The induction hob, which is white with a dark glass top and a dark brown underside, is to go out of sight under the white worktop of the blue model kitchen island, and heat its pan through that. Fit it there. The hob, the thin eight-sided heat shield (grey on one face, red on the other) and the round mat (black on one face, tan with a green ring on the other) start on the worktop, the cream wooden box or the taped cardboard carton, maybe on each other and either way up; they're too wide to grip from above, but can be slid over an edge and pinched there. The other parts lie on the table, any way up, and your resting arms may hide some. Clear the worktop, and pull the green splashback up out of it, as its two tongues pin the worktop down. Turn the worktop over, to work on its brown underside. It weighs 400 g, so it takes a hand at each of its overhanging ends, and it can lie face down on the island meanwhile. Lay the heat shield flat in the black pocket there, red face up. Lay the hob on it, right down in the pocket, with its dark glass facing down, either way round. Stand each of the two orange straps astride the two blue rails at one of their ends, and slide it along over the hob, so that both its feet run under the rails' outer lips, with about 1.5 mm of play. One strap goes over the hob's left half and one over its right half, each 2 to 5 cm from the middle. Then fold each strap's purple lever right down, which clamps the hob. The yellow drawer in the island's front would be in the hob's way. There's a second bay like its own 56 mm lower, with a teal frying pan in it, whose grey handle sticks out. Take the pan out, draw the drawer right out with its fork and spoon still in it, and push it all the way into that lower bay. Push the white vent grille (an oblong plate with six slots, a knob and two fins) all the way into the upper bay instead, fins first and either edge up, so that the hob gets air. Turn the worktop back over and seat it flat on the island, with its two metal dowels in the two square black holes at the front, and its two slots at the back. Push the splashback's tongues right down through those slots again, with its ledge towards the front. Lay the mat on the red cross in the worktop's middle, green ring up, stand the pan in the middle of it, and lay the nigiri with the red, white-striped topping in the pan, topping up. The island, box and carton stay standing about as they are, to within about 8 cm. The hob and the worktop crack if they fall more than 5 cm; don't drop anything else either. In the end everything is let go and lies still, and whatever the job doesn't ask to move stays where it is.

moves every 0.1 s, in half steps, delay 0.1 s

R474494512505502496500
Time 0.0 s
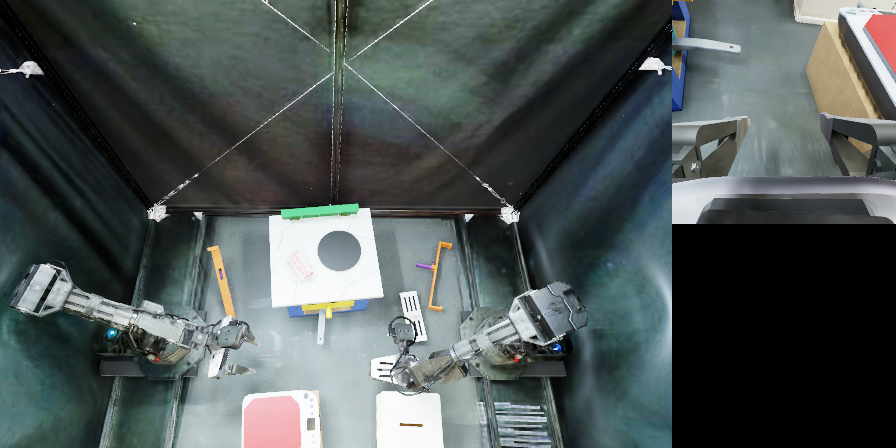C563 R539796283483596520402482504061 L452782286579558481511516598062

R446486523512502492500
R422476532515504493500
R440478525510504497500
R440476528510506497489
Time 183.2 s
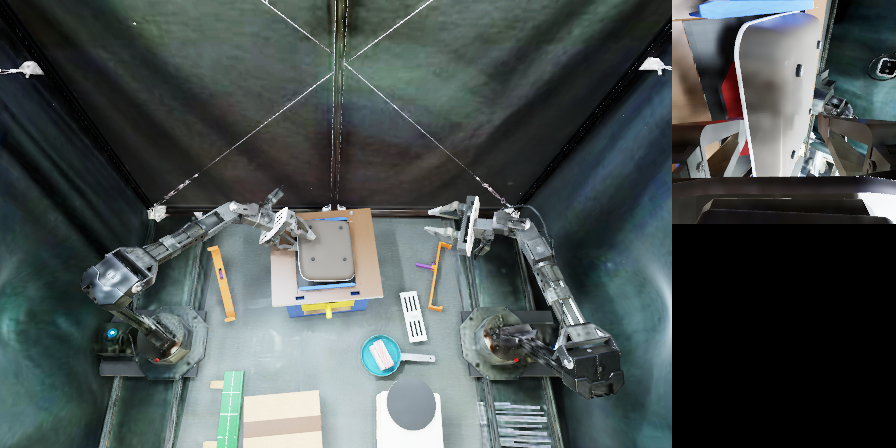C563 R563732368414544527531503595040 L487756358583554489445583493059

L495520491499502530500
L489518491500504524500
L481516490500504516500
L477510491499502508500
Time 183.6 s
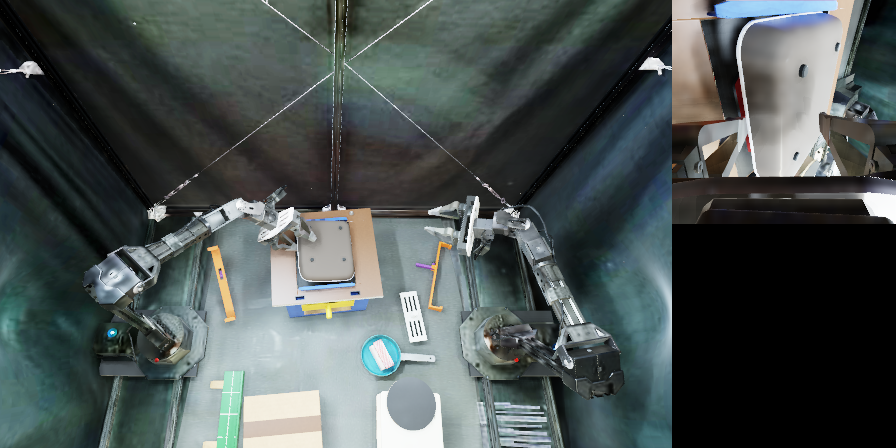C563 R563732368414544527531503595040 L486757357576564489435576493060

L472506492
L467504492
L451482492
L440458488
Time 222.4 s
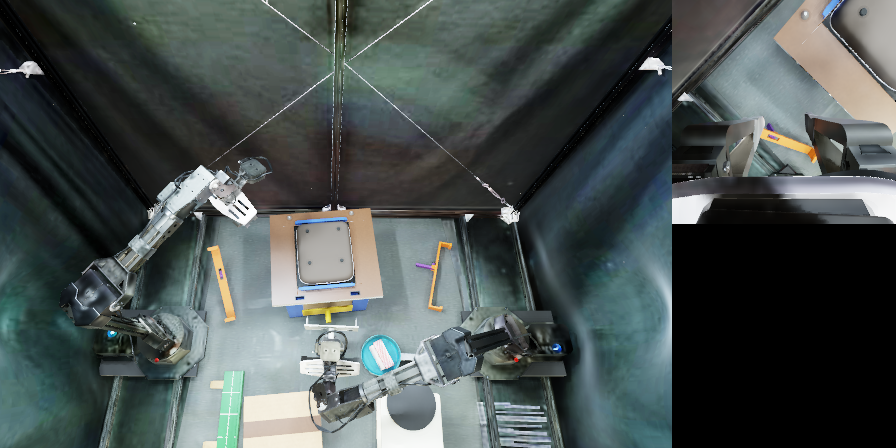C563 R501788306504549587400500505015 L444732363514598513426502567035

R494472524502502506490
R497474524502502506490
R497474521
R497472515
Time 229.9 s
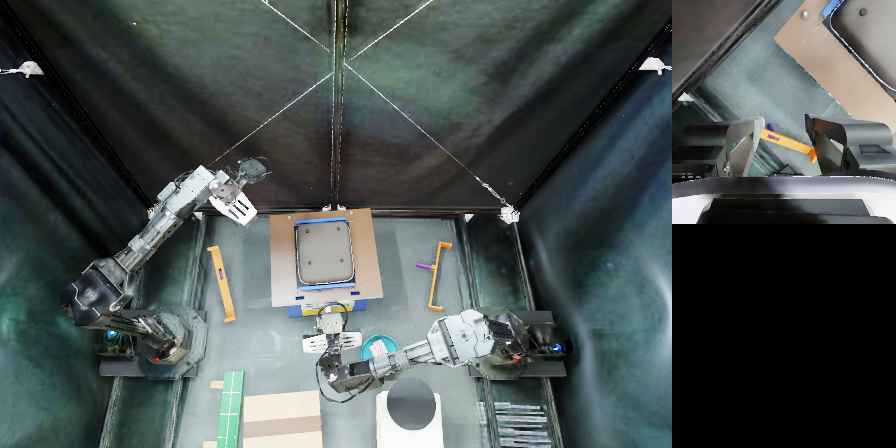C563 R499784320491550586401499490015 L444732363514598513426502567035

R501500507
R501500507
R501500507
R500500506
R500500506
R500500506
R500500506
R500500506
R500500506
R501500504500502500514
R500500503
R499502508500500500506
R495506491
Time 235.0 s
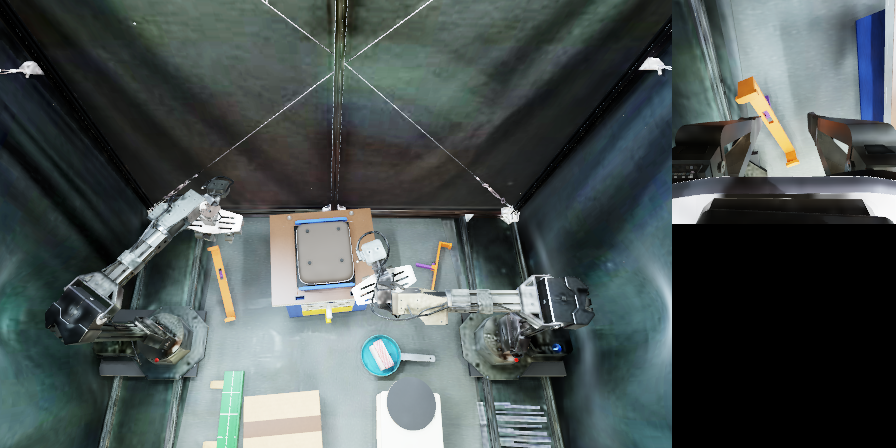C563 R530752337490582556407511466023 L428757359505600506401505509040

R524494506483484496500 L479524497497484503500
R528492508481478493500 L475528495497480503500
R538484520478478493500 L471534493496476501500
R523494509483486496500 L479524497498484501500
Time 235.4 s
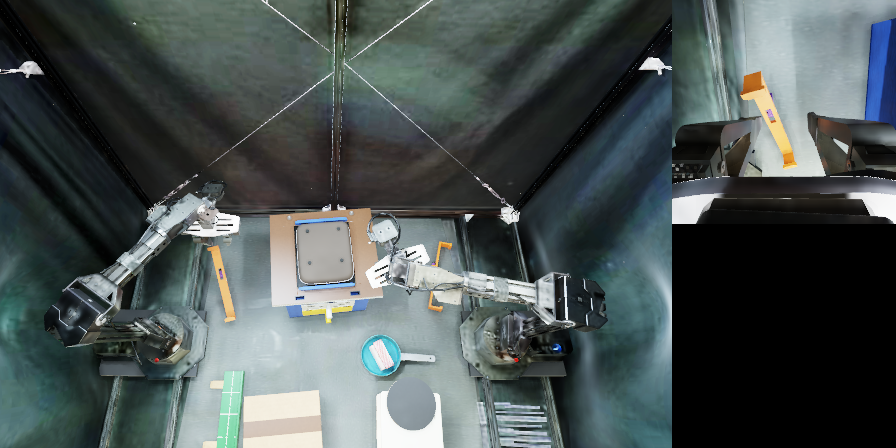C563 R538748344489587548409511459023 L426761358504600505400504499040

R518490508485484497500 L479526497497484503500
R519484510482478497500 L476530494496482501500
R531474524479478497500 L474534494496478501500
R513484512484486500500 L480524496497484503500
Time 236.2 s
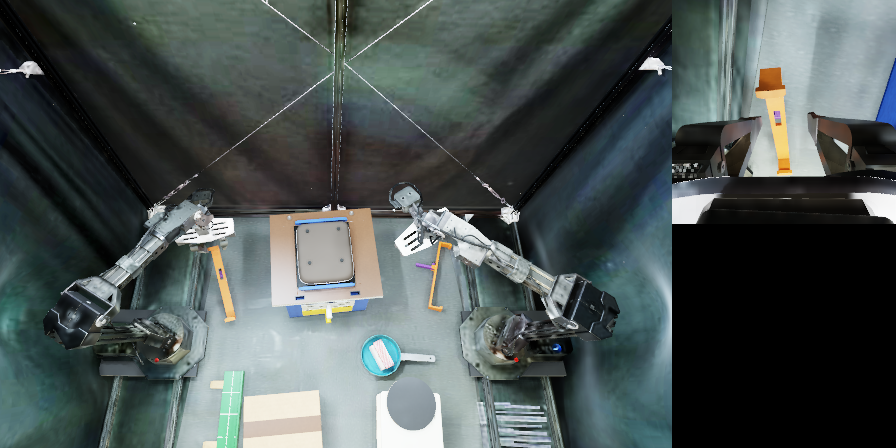C563 R555740356491595531416509447023 L422768357503600504402504481040

R503490510486486502500 L486526496497490503500
R495492507486482502500 L489528496497494503500
R499496511486482502500 L490530498497494503500
R495498510487484500500 L490528498497494503500
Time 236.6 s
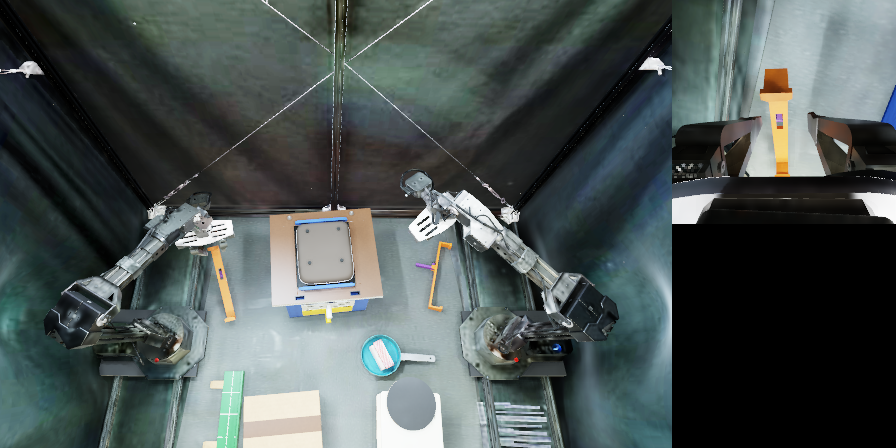C563 R562736361490596525418506443023 L421772357503600503403503476040

R488500505489486502500 L490524498
R479504497491486502500 L490518498
R477504498491488502500 L490518498
R476506497491486502500 L490518498
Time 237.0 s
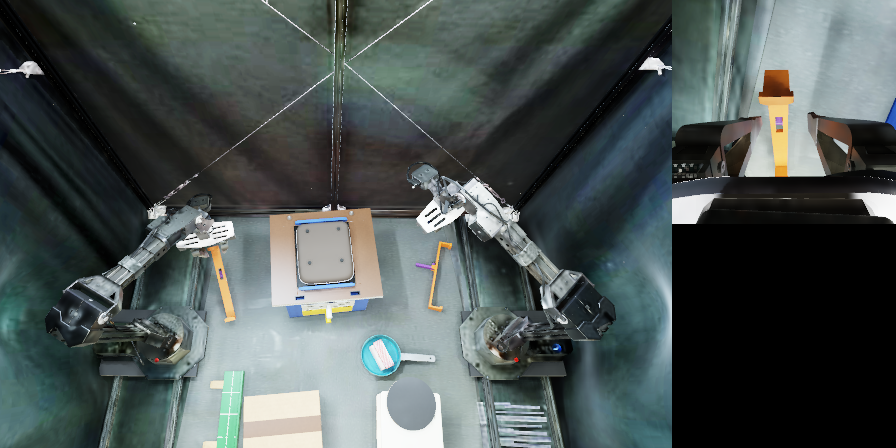C563 R565734364491597521419505441023 L421774357502600503403503475040

R477506498493486504500 L490518498
R477506498493488504500 L489518499
R475506498493488504500 L489516499
R475506498494486502500 L490516498
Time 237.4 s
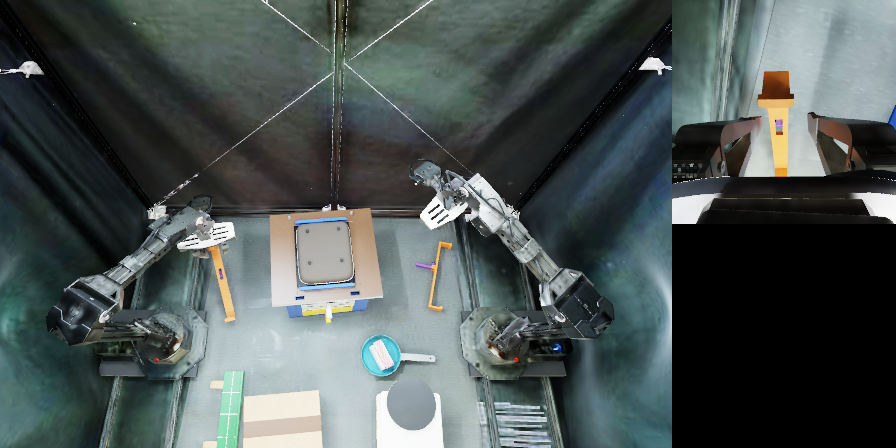C563 R567734365490598519420504440023 L421776357502600503403503475040

R473506497494486502500 L492516497
R471508493494488502500 L492512497
R469510492494490502500 L492510497
R467510492495488504500 L492510497
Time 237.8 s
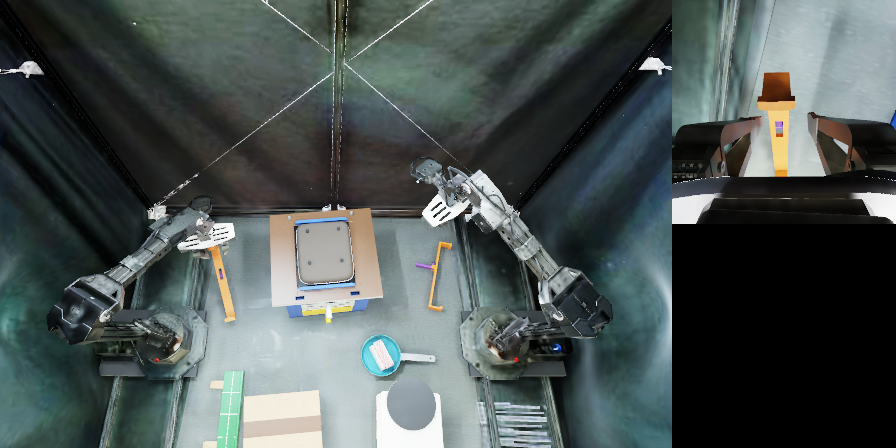C563 R568733366491598517421503439023 L421777357502600503403503475040

R467510492495488504500 L492510497
R467510492495488504500 L490508498
R465510493495490504500 L490508498
R465510493495488504500 L490508498
R467510492495488504500 L490508498
R467510492495490504500 L490508498
R467510492495490504500 L490508498
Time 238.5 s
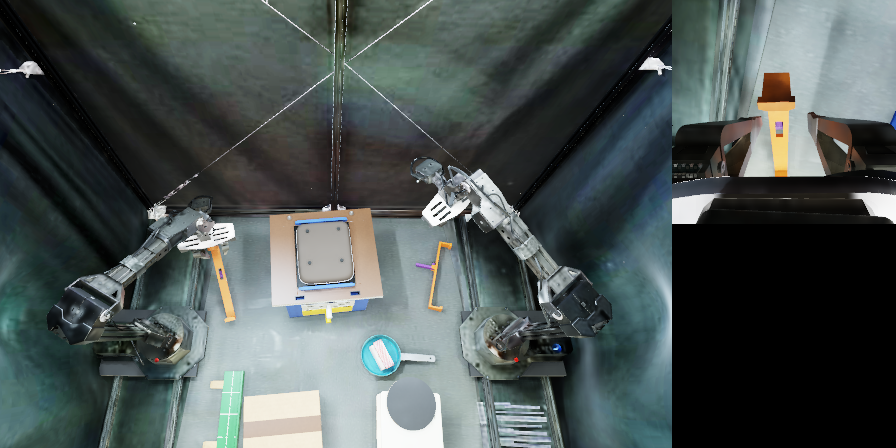C563 R568733366491598517421503439023 L421777357502600503403503475040

R467510492495490504500 L493506498
R467510492497490503500 L496504498
R465510490497488503500
R467510492495488504500
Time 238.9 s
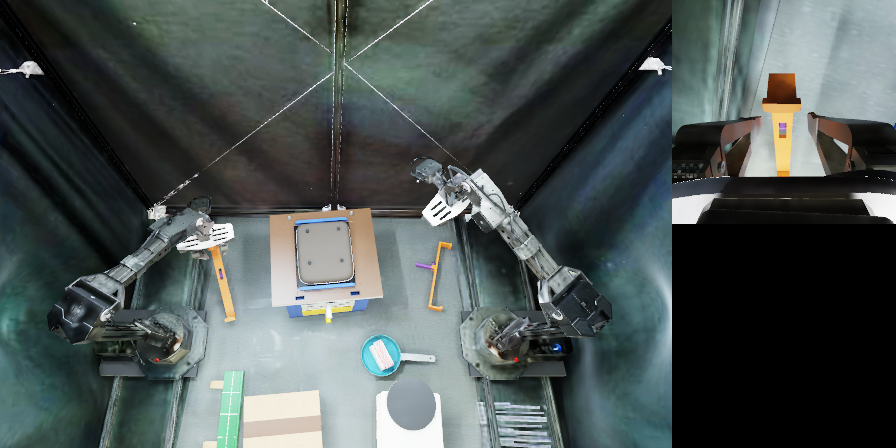C563 R568733366491598517421503439023 L420778357502600502403502474040

R465510490495488504500
R465510490495490504500
R465510490495490504500
R465510490495488504500
R465510490495488504500
R465510490497490503500
R465510490497490503500
R467510492495488504500
R465510490495488504500
R465510490495490504500
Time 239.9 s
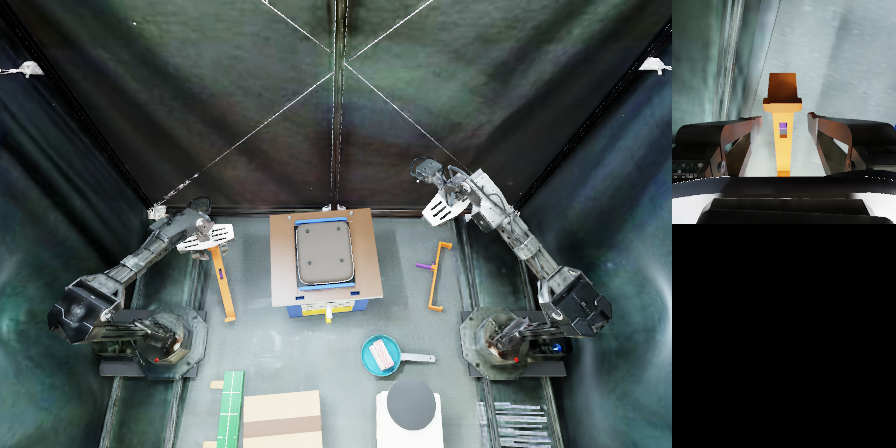C563 R568733366491598517421503439023 L420778356501600502404502474040

R465510490495490504500
R465510490495488504500
R465510490495488504500 L500514500
R465510490497490503500 L501528502
R465510490497490503500 L501524502
R467510492495490504500 L500522503
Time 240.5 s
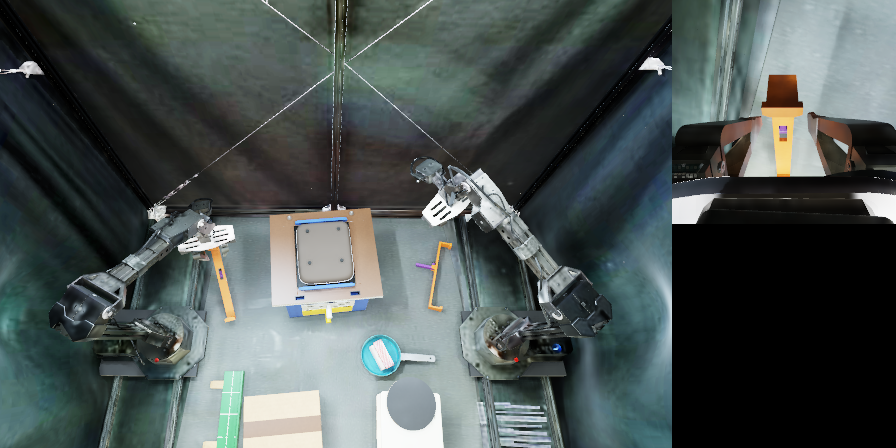C563 R568733366491598517421503439023 L420781356501600502404502474040

R465510490495490504500 L501522502
R464510489495488504500 L501524502
R465510490495488504500 L500518500
R465510490495488504500 L501516502
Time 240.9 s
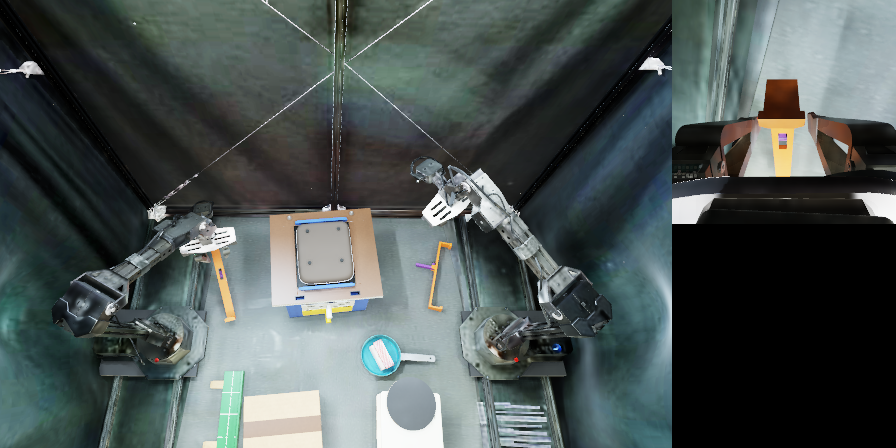C563 R568733366491598517421503439023 L420784357501600502404502474040

R465510490495490504500 L501516502
R465510490495490504500 L500518500
R465510490495488504500 L500514500
R465510490495488504500 L500510500
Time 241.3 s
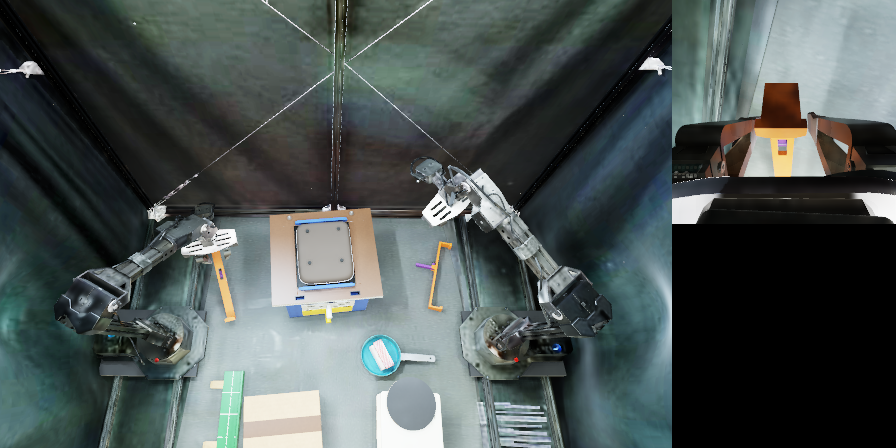C563 R568733366491598517421503439023 L420787357501600502404502474040

R465510490497490503500
R467510489497490503500
R467510492495490504500
R465510490495490504500
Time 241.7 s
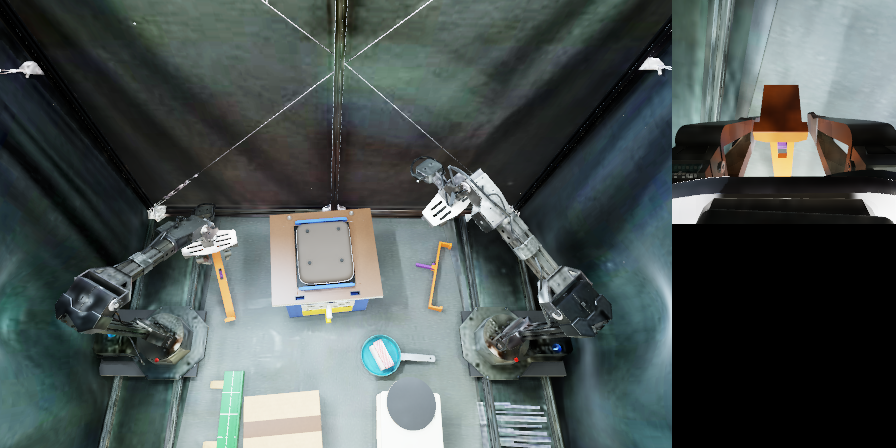C563 R568733366491598517421503439023 L420788357501600502404502474040

R464510489495488504500
R465510490495488504500
R465510490495488504500
R465510490495490504500 L500498500502500499477
R465510490495490504500 L500498500502500499477
R465510490495488504500 L500498500500500500470
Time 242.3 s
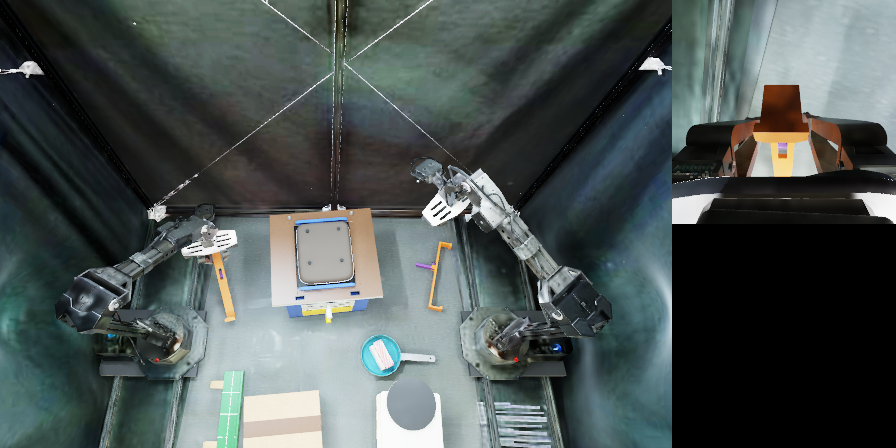C563 R568733366491598517421503439023 L420788357501600502404502474027

R465510490495488504500 L500500500500500500477
R467510489497490503500 L500498500500500500478
R467510489497490503500 L500498500500500500478
R467510492495490504500
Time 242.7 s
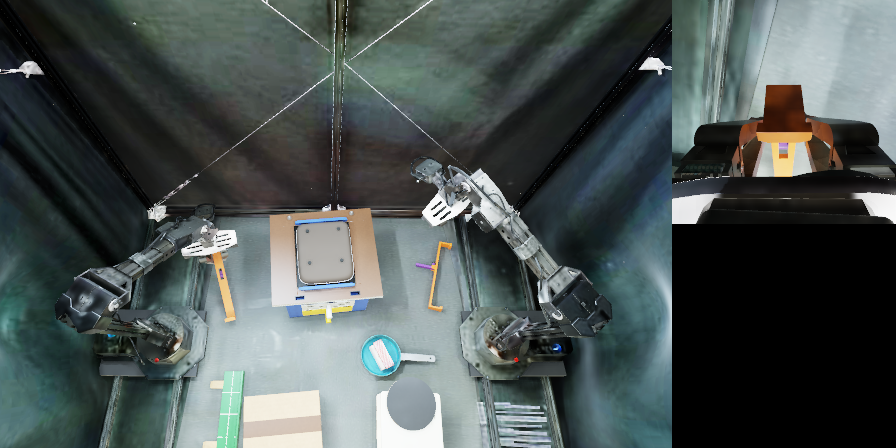C563 R568733366491598517421503439023 L420788357501600502404502474023

R465510490495490504500
R464510489495488504500
R465510490495488504500
R465510490495488504500
R465510490495490504500
R465510490495490504500
R465510490495488504500
R465510490495488504500
R467510489497490503500
R467510489497490503500
R467510489495490504500
R465510490495490504500
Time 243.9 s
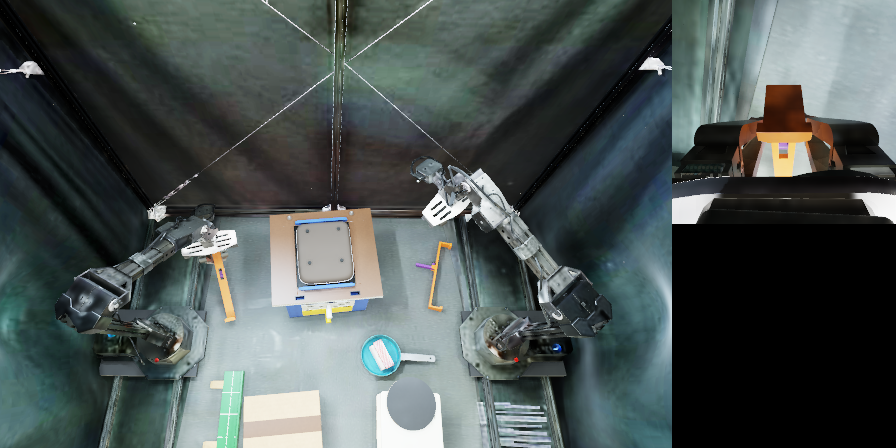C563 R568733366491598517421503439023 L420788357501600502404502474023

R464510489495488504500
R465510490495488504500
R465510490495488504500
R465510490495490504500
R465510490495490504500
R465510490495488504500
R465510490495488504500
R467510489497490503500
R467510489497490503500
R467510489495490504500
R465510490495490504500
R464510489495488504500
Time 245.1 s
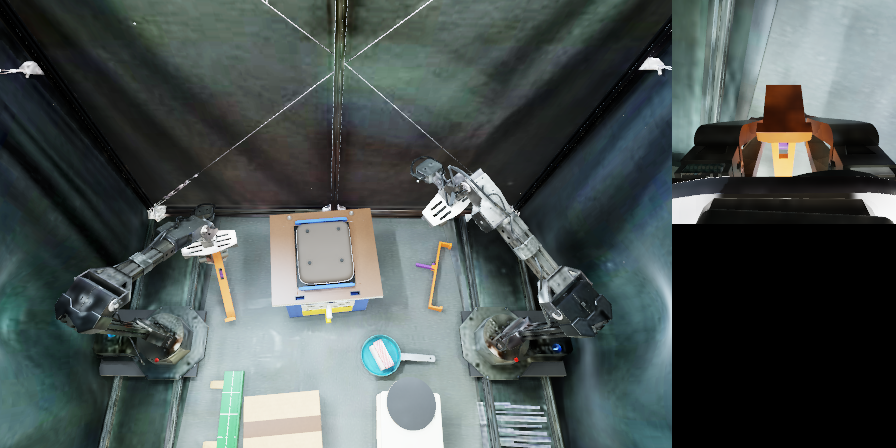C563 R568733366491598517421503439023 L420788357501600502404502474023

R451506468498492513500 L500470500
R440502446498496520500 L499440498
R442504444500496518500 L499442498
R438504437500494521500 L506438495501504492490
R436504431500498524500 L515432493503508485490
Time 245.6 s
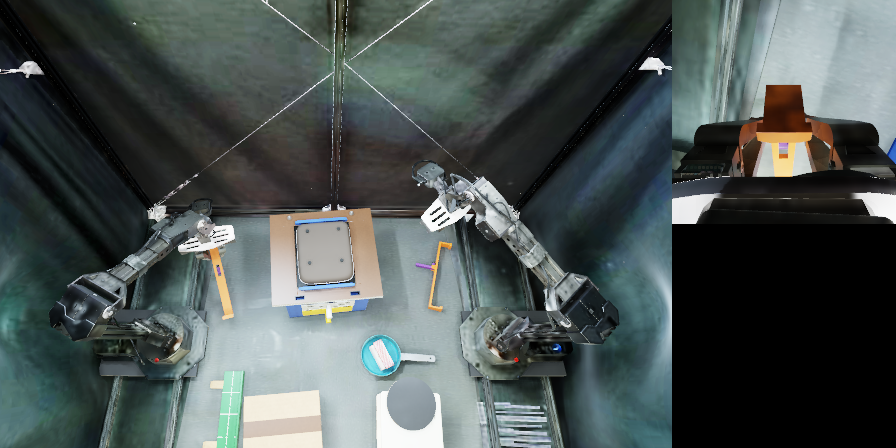C563 R565731362484597520418498442023 L420780357502600503404503474023

R442504439498496520500 L512446492502506487490
R440504433498494520500 L524452488503510479490
R438504427498498523500 L537454482505514469490
R433500418499498527505 L547450475507518462490
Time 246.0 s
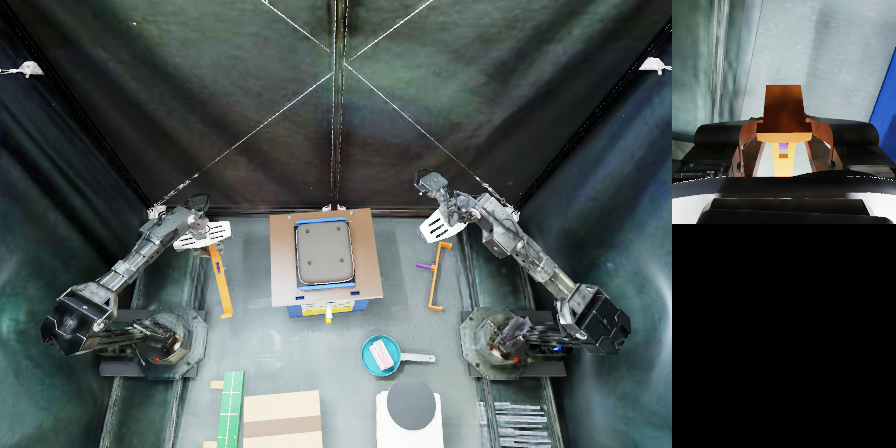C563 R559729354474593524416490447023 L423770355513599504403513479023

R431500414501496528505 L552450474507518459490
R434502414501498528506 L556456470507518459490
R437502414499498527500 L556462467506518461490
R440502417501498526500 L558464466505520459490
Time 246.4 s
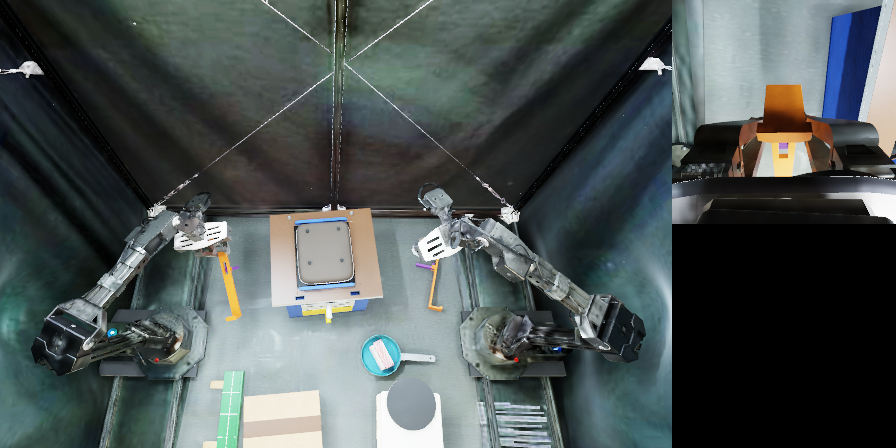C563 R552727343460587529415477453029 L431760351537593507408537491023

R442502420501498526500 L559466465505518459490
R445502423501498526505 L561464466505518459490
R448502424501496526505 L562466465503518461490
R448504424501496526506 L565466465503520461490
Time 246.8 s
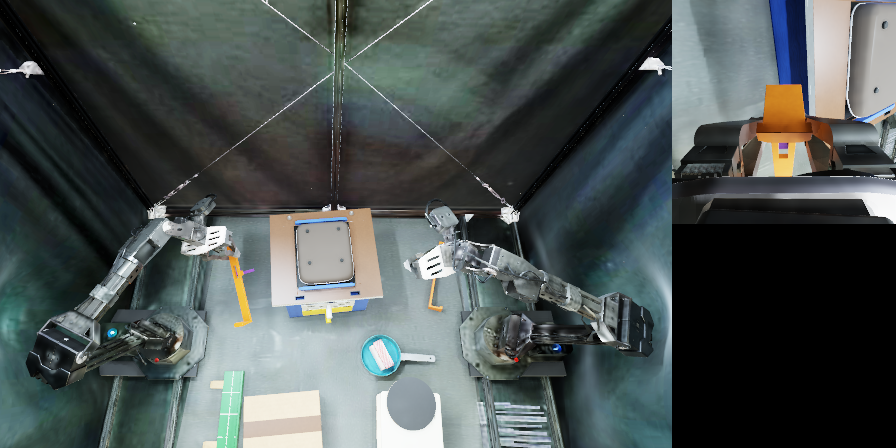C563 R546723332446577535418461459033 L441751345561579506421561505023

R448504424501494526500 L567466464505520459490
R448504424501494526505 L570466461503520458490
R448506426501494526500 L571466460503520458490
R449506428502494524505 L574468460503520458490
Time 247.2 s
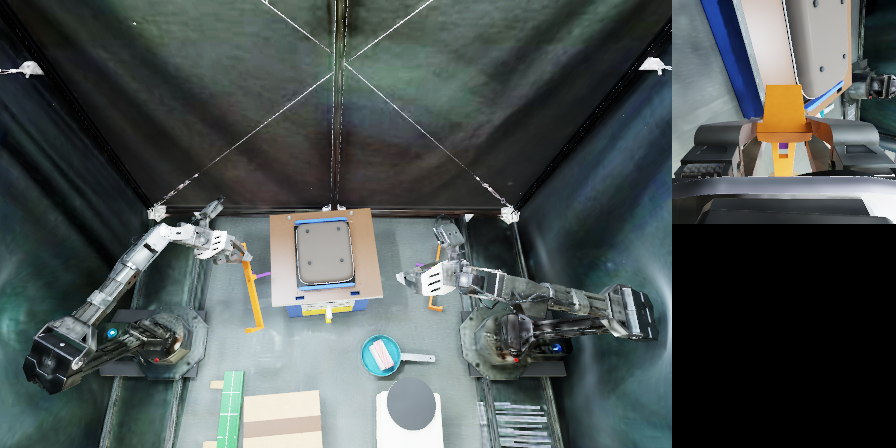C563 R541720325436566539423448462038 L450745340577564502437576515023

R449504425502492524500 L574468460505520459490
R449508425504492523500 L573466459503520461490
R449508422504490523500 L573466459502520459490
R448510421504490523500 L574468460502518459490
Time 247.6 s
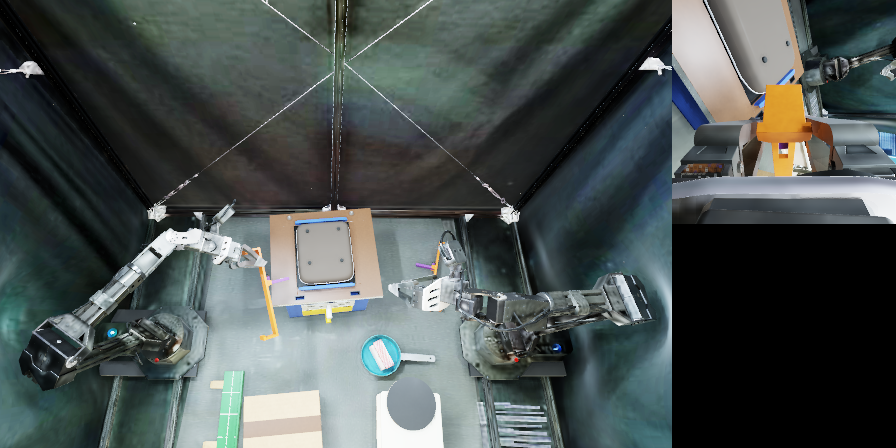C563 R536717317427553543433434466041 L461738334590543495460588526023

R448512421504488520500 L574468460500518460490
R460520434503488510500 L552482471499512474490
R461520436505488509500 L549482471499512474490
R457520431503490513500 L556476467501514470490
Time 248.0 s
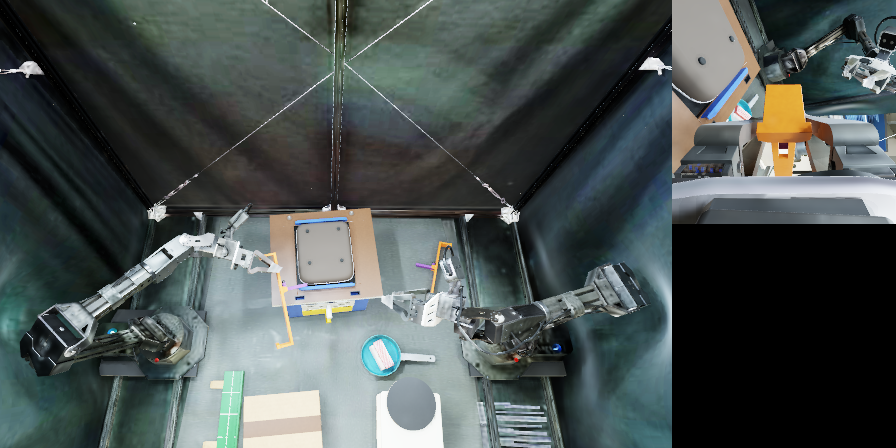C563 R531714311420540544444424466041 L471733329596524487481593533023

R461524433505488509500 L548482470499512474490
R460524434507488508500 L551480467499510474490
R458524436505490512500 L556474467501512470490
R465526441505488509500 L548480470500510476490
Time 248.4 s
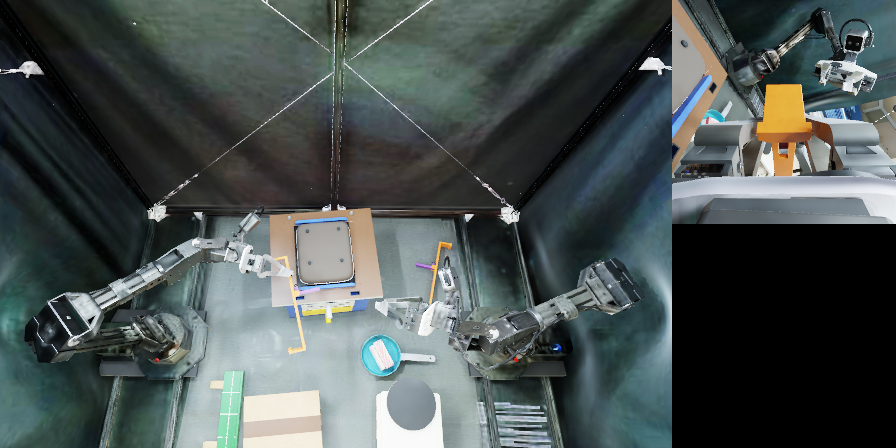C563 R526713307416530545453418467041 L480729325598508481499593536023

R465528441508488506500 L551472467501512473490
R462528446505490506500 L556466467502510469490
R466530451505490503500 L549468468502510472490
R467532455506488498500 L545472469500510476490
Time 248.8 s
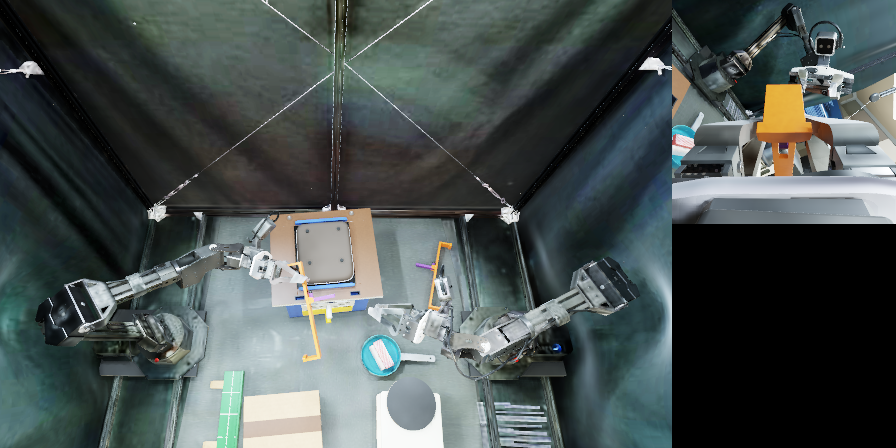C563 R522712304414521546461414468041 L488725320597494475516591538023

R467532462506488495500 L539472475502508477490
R469534464505488493500 L534474476502506477490
R471532469505490493500 L530478477502506480490
R475532468503490492500 L524482482501504486490
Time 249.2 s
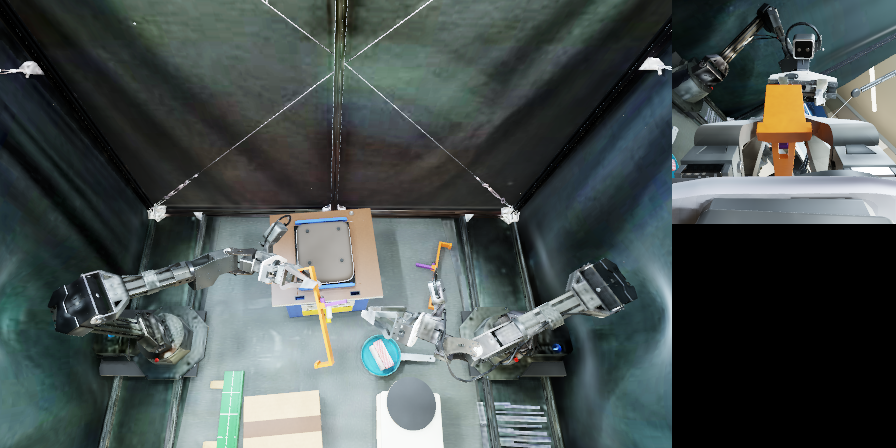C563 R519713303413518545464413466041 L494722316594483471528588539023

R478528469502490493500 L520486486501504489490
R480526470502490493500 L517488486501504489490
R480526470502490493500 L515488487501504489490
R481526469502490493500 L514488485502504490490
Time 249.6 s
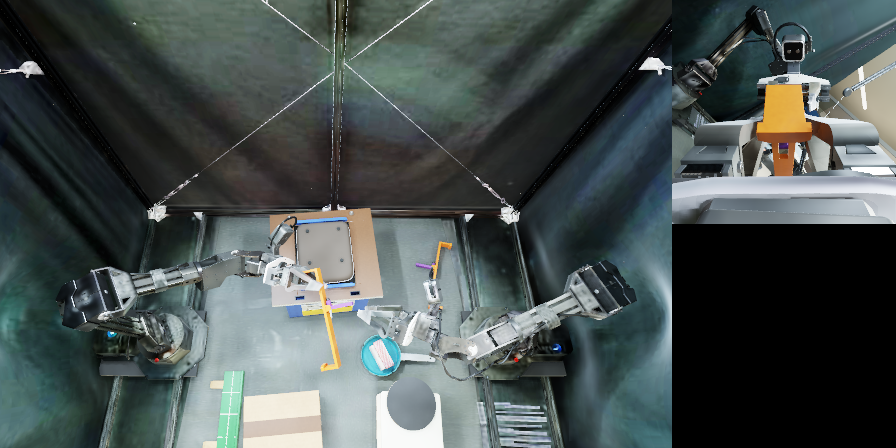C563 R517714303413518545464413465041 L497721315593478470533586539023

R481526469501492492500 L512488487502504490490
R480526467501490492500 L512488487501502492490
R481526469501490492500 L511490488501502492490
R484520466502490493500 L507492489500502494490
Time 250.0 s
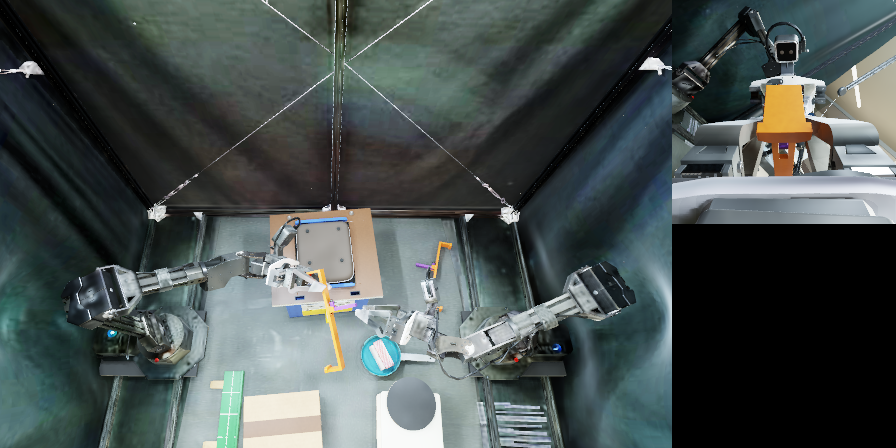C563 R516715304413519545464414465041 L499720313591474469537584540023

R486520465502492493500 L503494492
R486520465502492493500 L502496493
R487520464502490493500 L502494493
R486520462502490493500 L502496493
